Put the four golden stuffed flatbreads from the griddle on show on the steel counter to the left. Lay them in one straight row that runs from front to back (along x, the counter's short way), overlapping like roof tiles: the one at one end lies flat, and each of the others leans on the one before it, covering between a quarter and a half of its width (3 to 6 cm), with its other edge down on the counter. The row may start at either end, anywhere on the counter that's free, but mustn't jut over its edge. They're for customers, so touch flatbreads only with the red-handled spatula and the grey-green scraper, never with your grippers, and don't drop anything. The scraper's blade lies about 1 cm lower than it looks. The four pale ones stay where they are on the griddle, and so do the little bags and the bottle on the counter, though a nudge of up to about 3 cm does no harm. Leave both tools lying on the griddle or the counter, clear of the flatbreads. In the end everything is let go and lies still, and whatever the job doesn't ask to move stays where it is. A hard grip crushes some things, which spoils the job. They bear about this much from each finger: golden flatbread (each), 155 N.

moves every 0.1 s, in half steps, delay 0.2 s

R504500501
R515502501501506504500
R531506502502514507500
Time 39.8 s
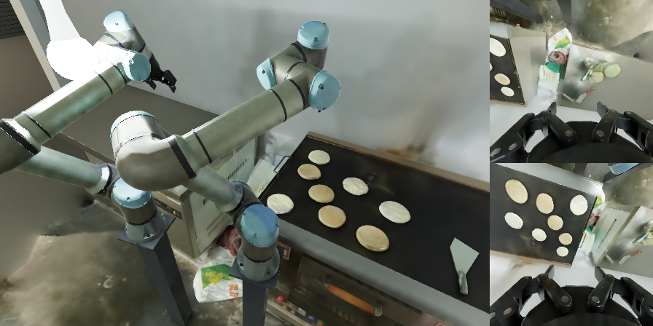C539 R555605457516587548405500531088 L420607501517587546405502532088

R550510503504524512500
R566514504505530517500
R582520501505538521500
R596522498505544523500
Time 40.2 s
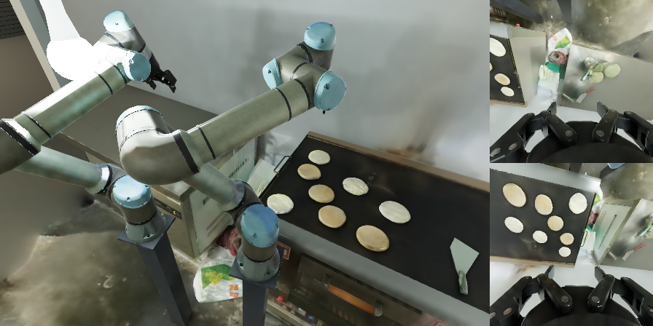C539 R561606458516587547409495540088 L420607501517587546405502532088

R610528494506550525500
R623532488509554529500
R633540479510558531500
R641546467512564532500
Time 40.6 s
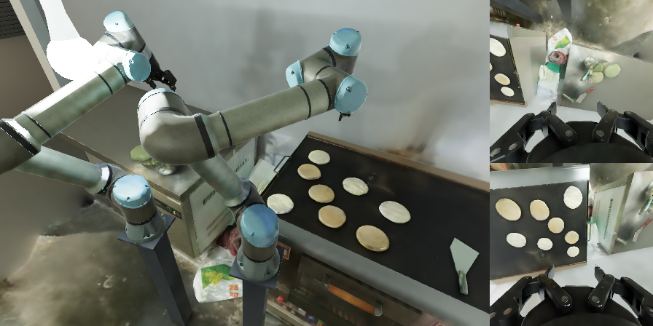C539 R579611457516587546426480564088 L420607501517587546405502532088

R648554459512568534500
R652560447513572536500
R655566433514574539500
R655574421516576539500
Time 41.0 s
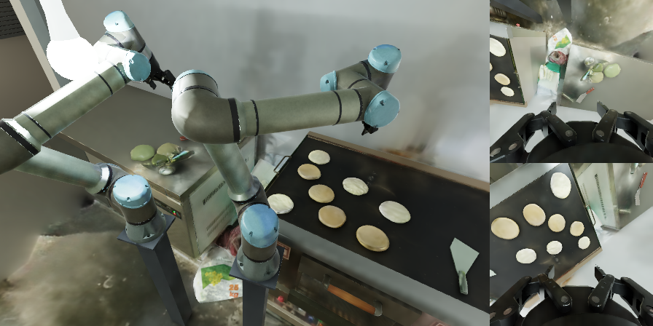C539 R605620451517587546464463585088 L420607501517587546405502532088

R653580407517578538500
R648588397517580538500
R640592386518580538500
R630598378520580539500
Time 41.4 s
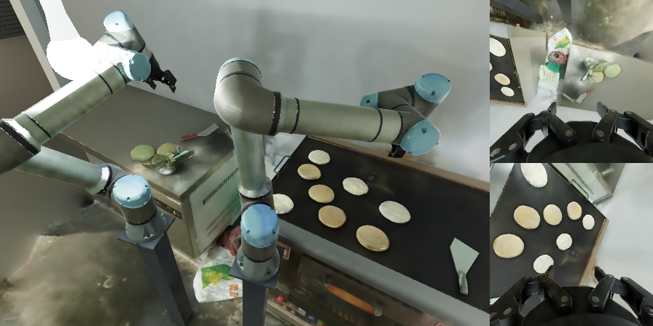C539 R633634436517587546518451585088 L420607501517587546405502532088

R620602368520578539500
R610606362518578538500
R596608360519576536500
R581608359520574534500
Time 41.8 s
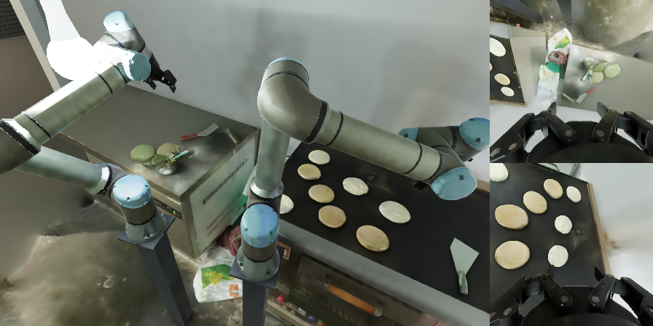C539 R659654409520586547573455552088 L420607501517587546405502532088

R570606359522570535500
R558604364520566533500
R546600370521564531500
R534596378518560527500
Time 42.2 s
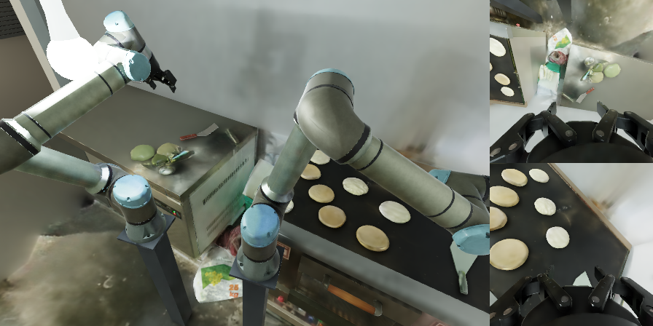C539 R672672387523585548594468513088 L420607501517587546405502532088

R525588386519554526500
R519582398515548522500
R512572411514542520500
R507562426513534517500
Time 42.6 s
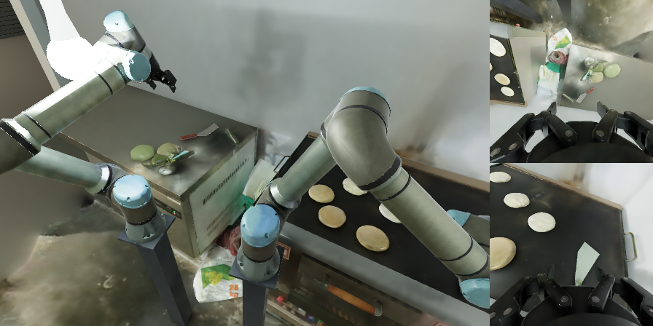C539 R678689365526583549595486474088 L420607501517587546405502532088

R504550440511528512500
R503536456507520509500
R500522475504512506500
R500510489503504503500
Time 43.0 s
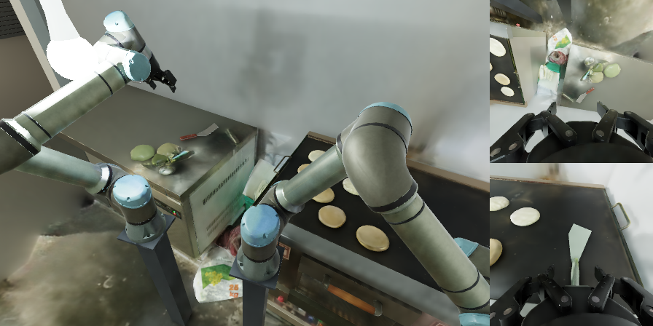C539 R679699352528582550588498453088 L420607501517587546405502532088

R501504498
hold
hold
hold
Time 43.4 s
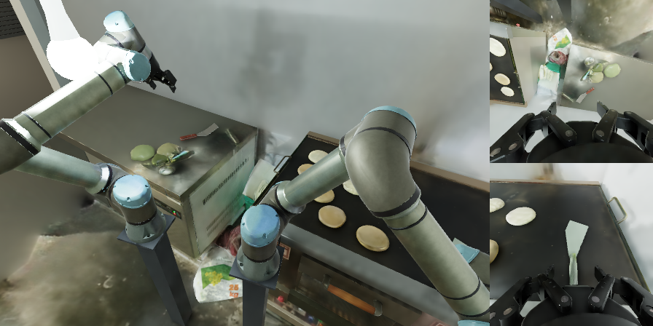C539 R679701349529582550587500450088 L420607501517587546405502532088

hold
R505510510
R513528530500502500500
R517534538
R510524527
R503508510
hold
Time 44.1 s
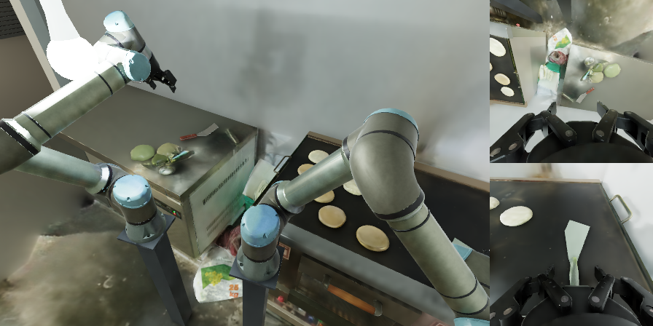C539 R682706354529582550586500449088 L420607501517587546405502532088

hold
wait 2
R500502500500500500460
R500504500500500500460
R500504500500500500460
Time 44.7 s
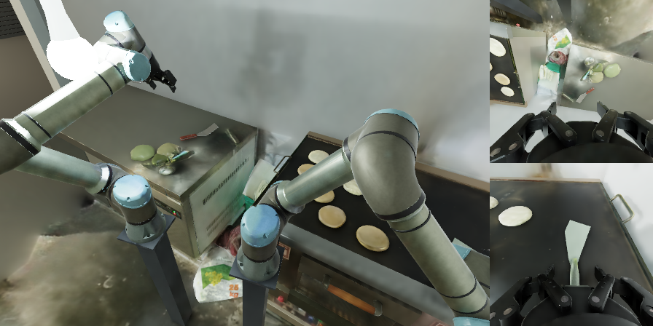C539 R682706354529582550586500449087 L420607501517587546405502532088

R500504500500500500476
R500504500500500500492
hold
R500504500
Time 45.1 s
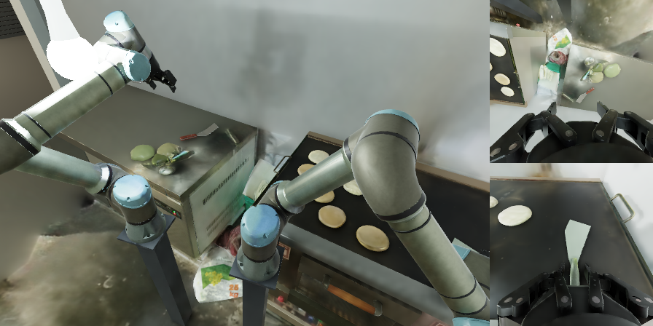C539 R682707354529582550586500449046 L420607501517587546405502532088

R500504500
R500506500
R500506500
R500506500
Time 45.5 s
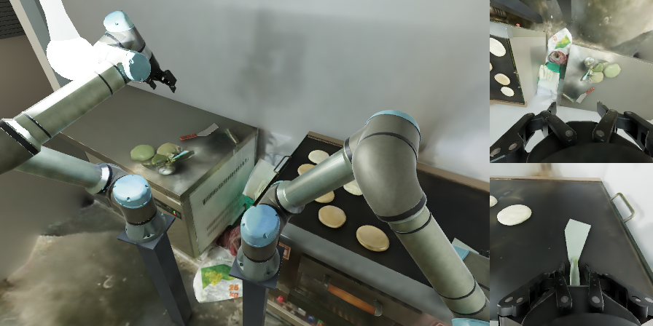C539 R682707354529582550586500449046 L420607501517587546405502532088

R500504500
R500504500
R500506500
R500506500
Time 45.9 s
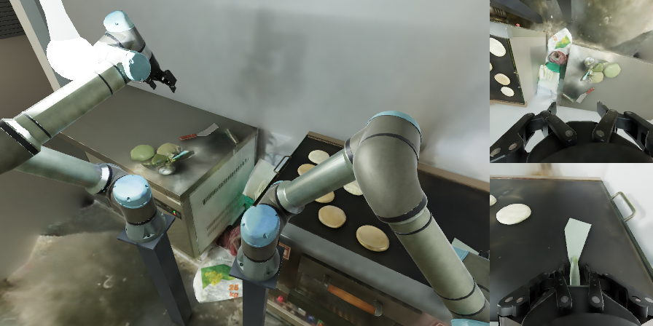C539 R682708354529582550586500449046 L420607501517587546405502532088

R500500500
hold
hold
R501498498
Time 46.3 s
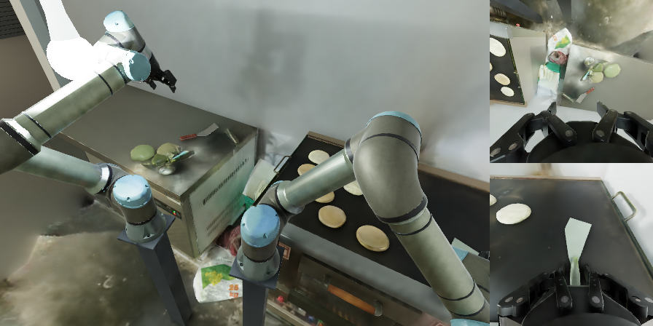C539 R682709355529582550586500449046 L420607501517587546405502532088

hold
L501500503
L507500511499494496500
L517500523496488492500
L525500538494482487500
L533502552491478482500
L539506564491472478500
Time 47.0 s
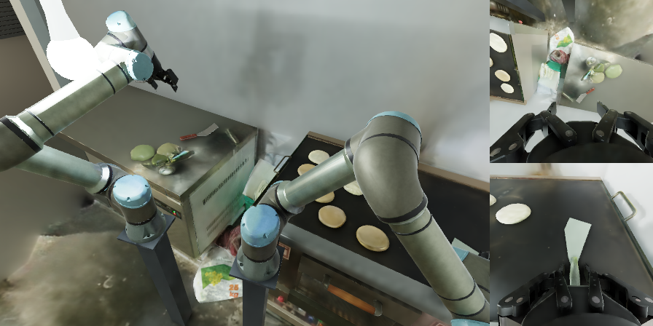C539 R682708354529582550586500449046 L422607504518587545404505528088

L545510577488466475500
L547516591486462474500
L547524603483458469500
L545534613482454466500
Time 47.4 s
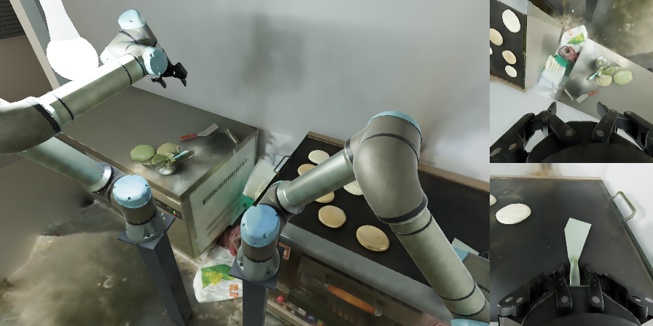C539 R682708354529582550586500449046 L429609516522588543402520509088

L541544625481450464500
L538554634479448463500
L531566640477446462500
L523580646476446460500
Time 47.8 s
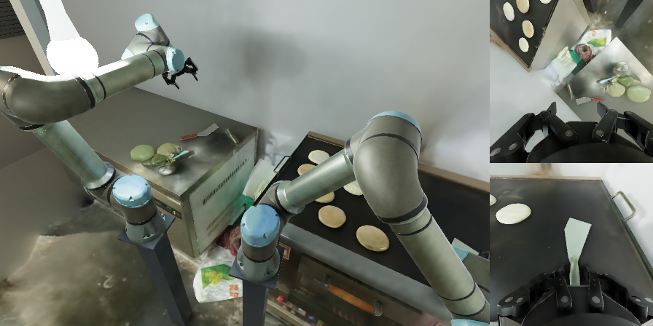C539 R682708354529582550586500449046 L438617541529587540413542473088

L512592648476444460500
L501606649474444459500
L492616643474444459500
L482628638472444458500
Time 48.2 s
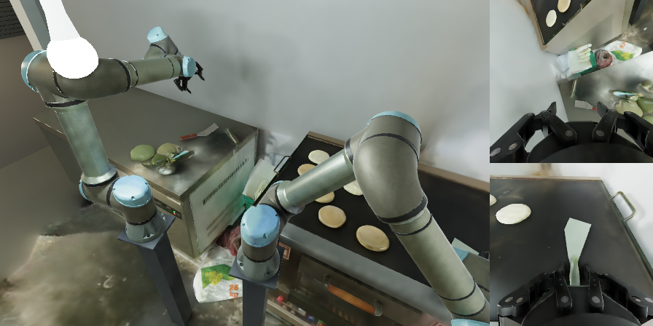C539 R682708354529582550586500449046 L441631564537585538437553443088

L470638629472444458500
L458646619472446458500
L450652607472448458500
L446654593471450460500
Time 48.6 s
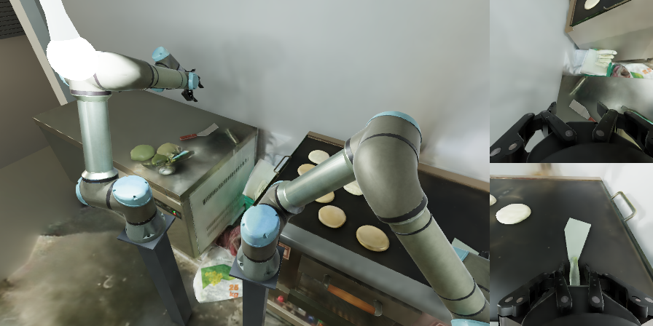C539 R682708354529582550586500449046 L437655589545581539477552418088

L440656581471452462500
L437654565473456463500
L435648552475460464500
L438640538478462467500
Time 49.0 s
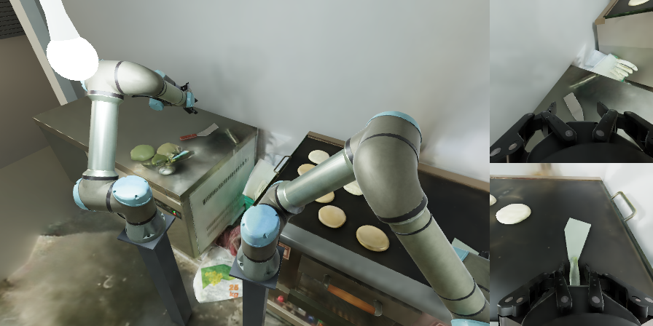C539 R682708354529582550586500449046 L427683606552575540517537409088

L440632526478466471500
L443620516480470474500
L451606508481474474500
L458590504485478478500
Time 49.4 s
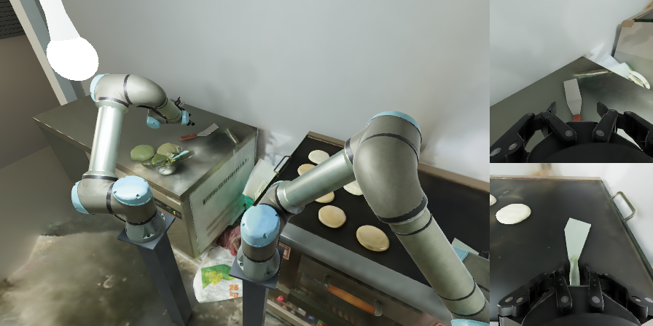C539 R682708354529582550586500449046 L416709613558570542544517412088

L466574499489484483500
L475554500491488488500
L484532498494492494500
L494514500
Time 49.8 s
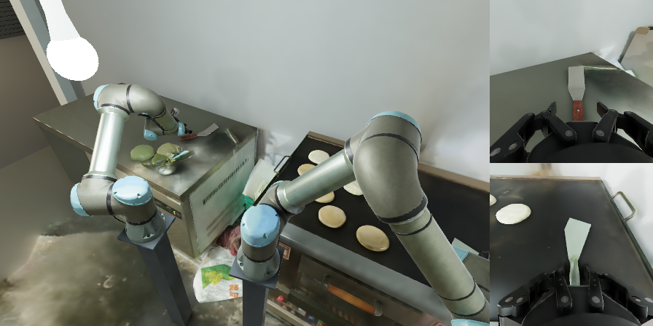C539 R682708354529582550586500449046 L408726613561566544557502418088

L498504499
L500502500
hold
hold
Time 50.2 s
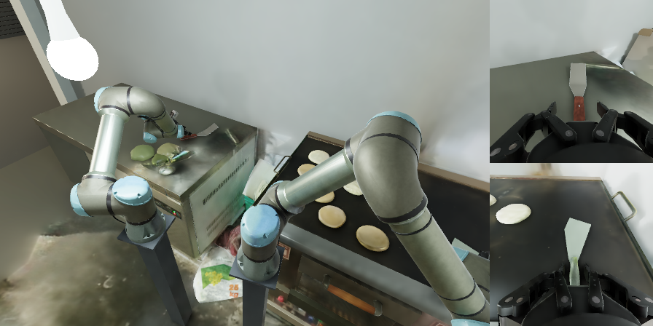C539 R682708354529582550586500449046 L408727613561566544559500419088

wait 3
L520512505500504500500
L556538511500508500500
L572550512500510500500
L548532508500506500500
L514510503
hold
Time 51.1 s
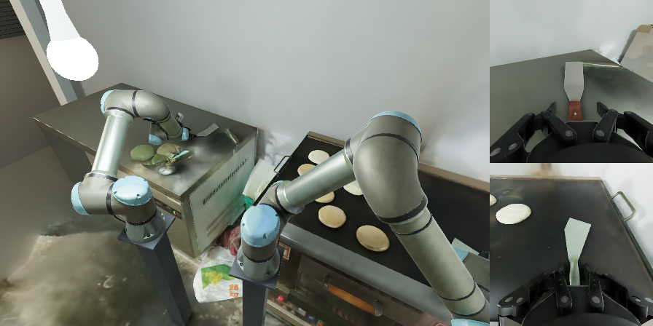C539 R682708354529582550586500449046 L417734615563566541555500416088

hold
hold
L500502500500500500463
L500504500500500500463
L500504500500500500465
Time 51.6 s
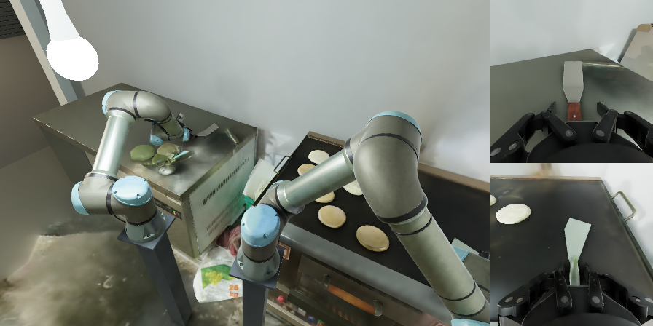C539 R682708354529582550586500449046 L417734615563566541555500416086

L500502500502500501481
L500502500
hold
L503506499
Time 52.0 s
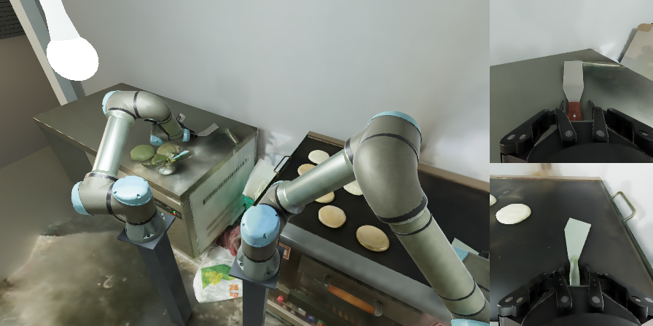C539 R682708354529582550586500449046 L417734615563566541555500417051

L503506499
L500504500
L499502502
L499504502
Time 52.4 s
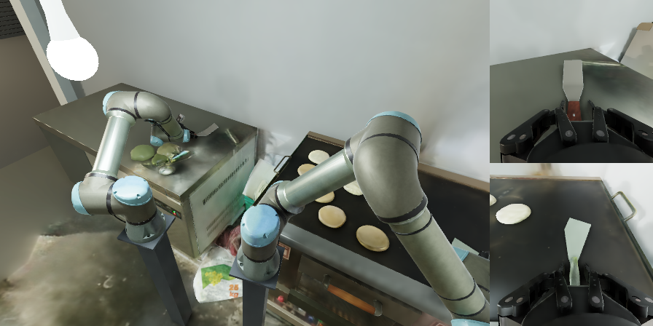C539 R682708354529582550586500449046 L417735615563566541555500416051

hold
L500502500
L500502500
hold
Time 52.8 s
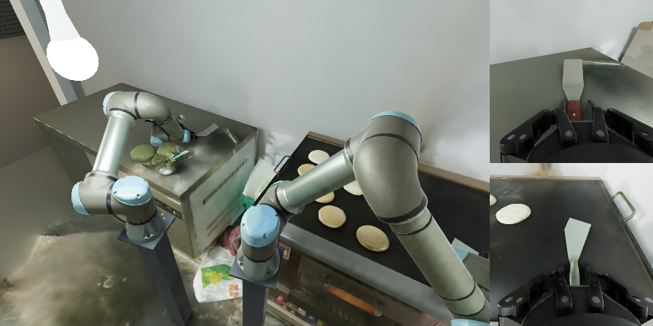C539 R682708354529582550586500449046 L417736615563566541555500416051

L500504500
L499504502
hold
L499502502
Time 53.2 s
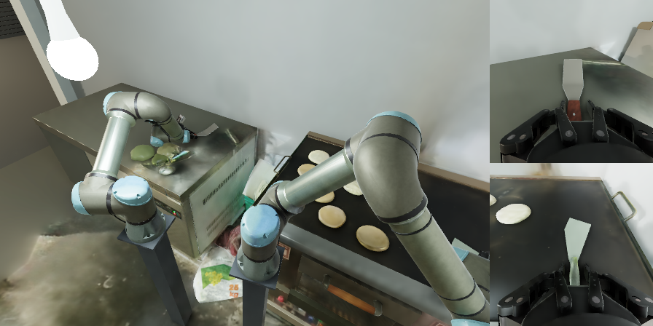C539 R682708354529582550586500449046 L417737615563566541555500416051

L500504500
hold
L500500500
hold
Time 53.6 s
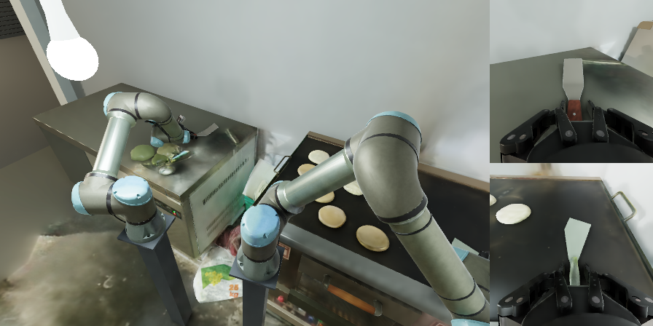C539 R682708354529582550586500449046 L417737615563566542555500416051

L500498500
L500496500
L499494497
L500494500
L500494500
L499494502
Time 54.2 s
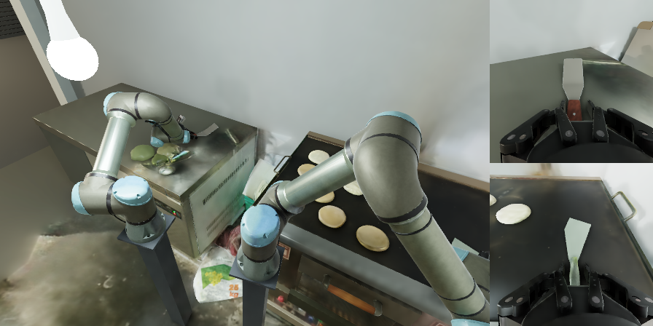C539 R682708354529582550586500449046 L417737615563566541555500416051

L499494502
L499494502
L499496502
hold
hold
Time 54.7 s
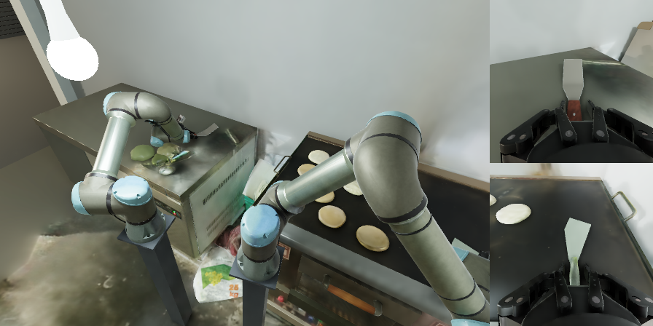C539 R682708354529582550586500449046 L417736615563566541555500416051

hold
R500498500 L500498500
L500496500
R500498500500500500460 L500496500500500500460
R500498500500500500460 L500500500500500500460
R500498500500500500460 L500502500500500500460
R500498500500500500472 L500502500500500500468
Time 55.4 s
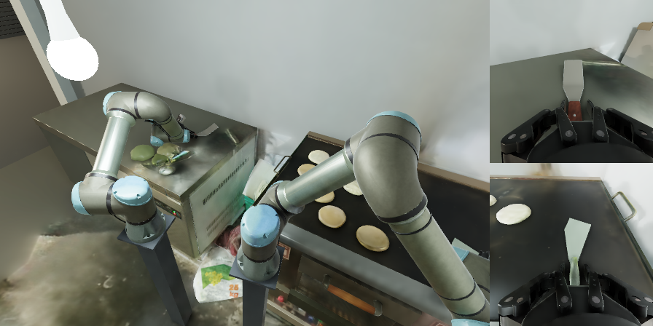C539 R682708354529582550586500449036 L417736615563566542555500416041

R500500500500500500480 L501502498500500500473
R500500500500500500480 L500502500500500500473
R500500500500500500480 L500502500500500500473
hold
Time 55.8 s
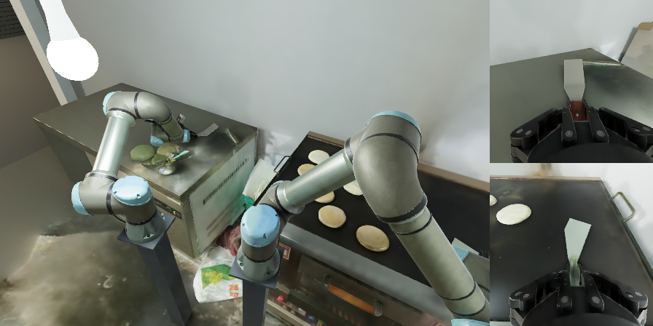C539 R682708354529582550586500449020 L417736615563566542555501416027

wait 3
R500478500 L501480498
R500456500 L501458498
R493434514496494499490 L509420493501506503490
R484430526494488498490 L517398487501510504490
R465428558487474500490 L540386470501522509490
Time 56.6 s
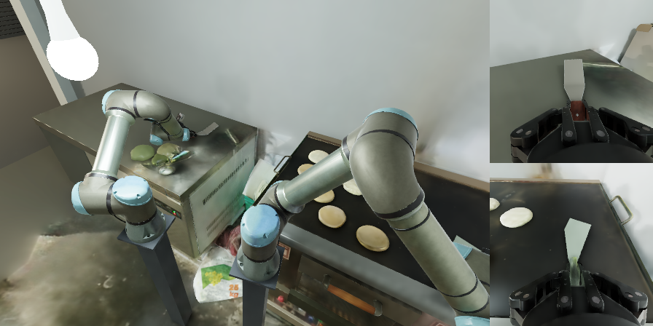C539 R681702355529582550587500450020 L417730615563566541554500416027

R450430576483466500490 L555386458500528513490
R442428592479458499490 L564388450501536515490
R441428590479460499490 L562388450501534515490
R443428590481458500490 L562390450502534513490
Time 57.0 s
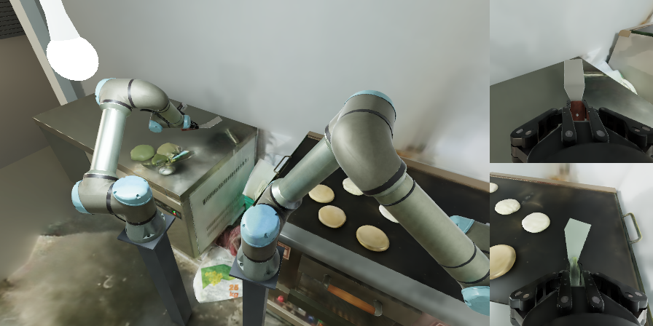C539 R675690365521586547594496465020 L424713609564570532542503409027

R441430590481460500490 L562388450501534515490
R443430590481458500490 L562388450501536515490
R443428590479460499490 L562386450501536515490
R465454558487474500490 L540426470501522509490
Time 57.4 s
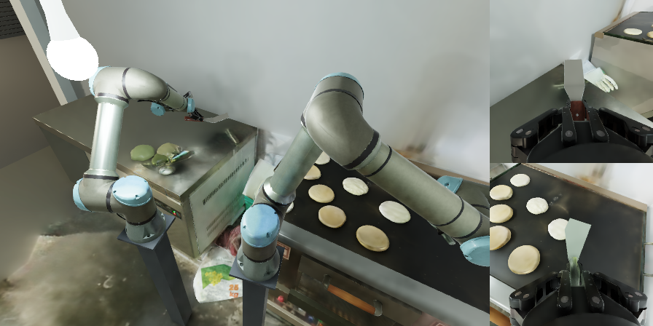C539 R664676381510591540599493491020 L435694599562576518521506402027

R486480523494490500490 L517466489501508503490
L499496502
hold
hold
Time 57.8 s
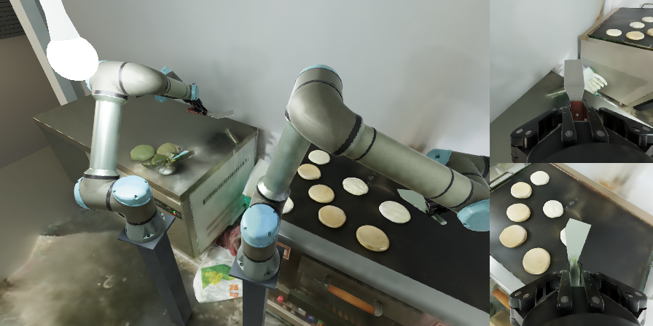C539 R659669390505594534600492506020 L442682595560579510508507401027

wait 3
L522498493499502502490
L575496473498510506490
L653490439497522509490
L719486401497534514490
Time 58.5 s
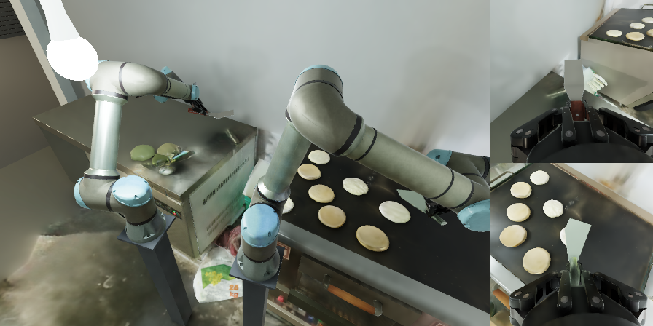C539 R659669390505594534600493506020 L444682594560580510508506400027

L759484360496540518490
L673488399498528512490
L675486377498530512490
L691486340501536515490
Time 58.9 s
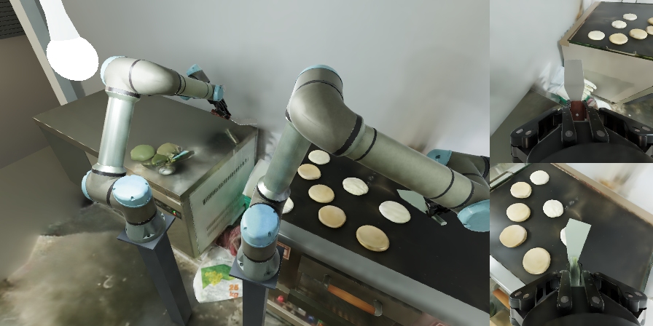C539 R659669390505594534600493506020 L482680575553585496487504401027

L669486356499530515490
L642486355502528513490
L638486336502530513490
L667484289505540517490
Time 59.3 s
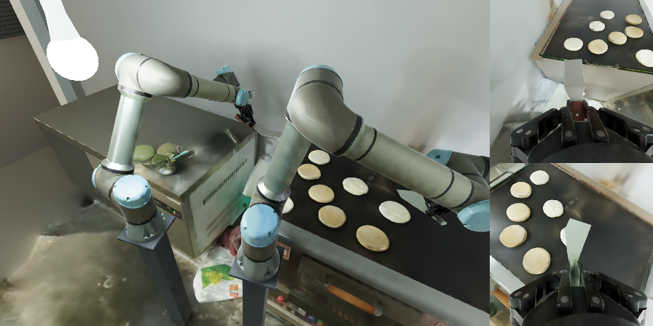C539 R659669390505594534600493506020 L512678551544589487469501405027

L613486334504530512490
L567490392504520508490
L528494450501510503490
L507498487
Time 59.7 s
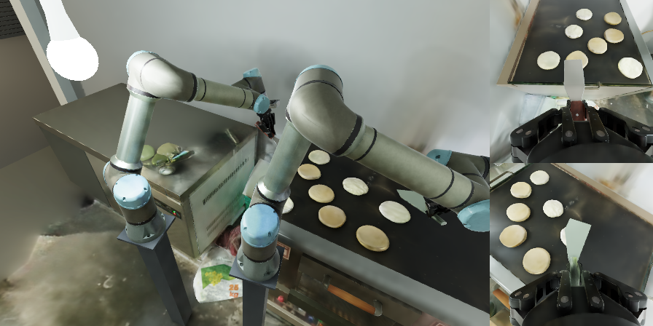C539 R659669390505594534600493506020 L537676517533592480449500414027

hold
hold
hold
R499500510500496500490
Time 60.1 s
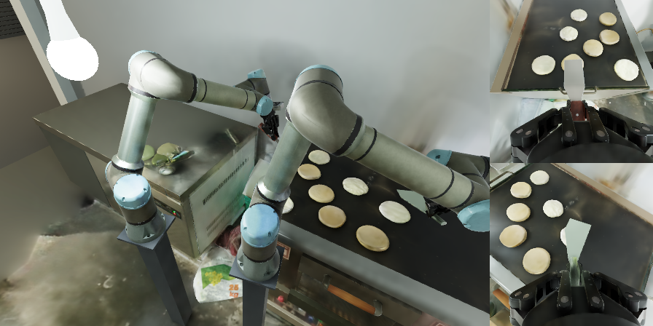C539 R659669390505594534600493506020 L538676516532593480448500415027

R494498536497490501490
R487496574492478504490
R478492611485468505490
R466488641480458508490
R451482665478450507490
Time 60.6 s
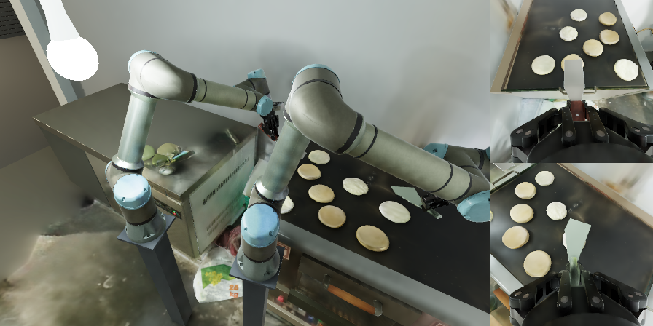C539 R657668399501595531599494515020 L538676516532593480447500415027

R434478682474444508490
R417474695473438505490
R399470698470434502490
R384464692470432500490
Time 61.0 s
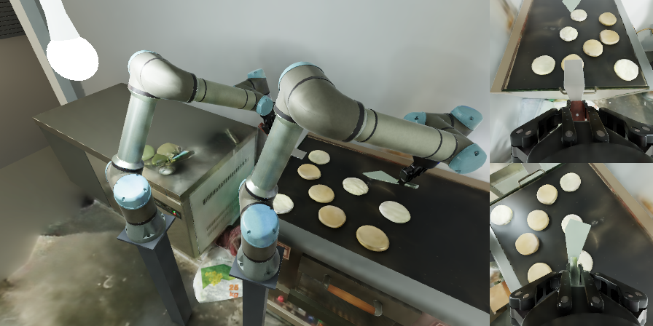C539 R648665430489598515589503546020 L538676516532593480447500415027

R370460683469432498490
R362458670470434496490
R359458654472438495490
R364458635475442493490
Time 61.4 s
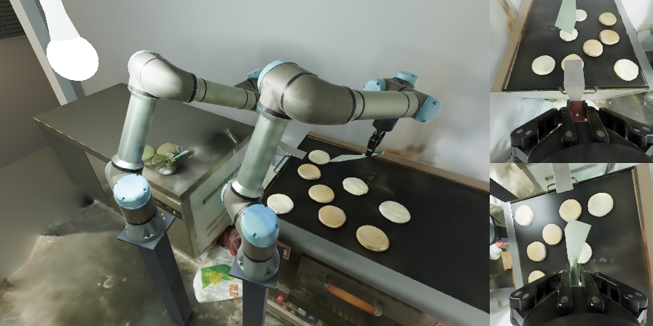C539 R626658465488599490562516577020 L538676516532593480447500415027

R374462611479450493490
R393468588484458492490
R417474562489468494490
R449484537493480495490
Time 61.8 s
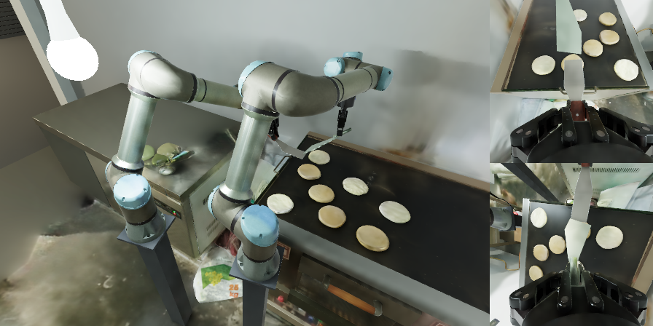C539 R602651489500596472532526591020 L538676516532593480447500415027

R478494515496492499490
R495500502
hold
hold
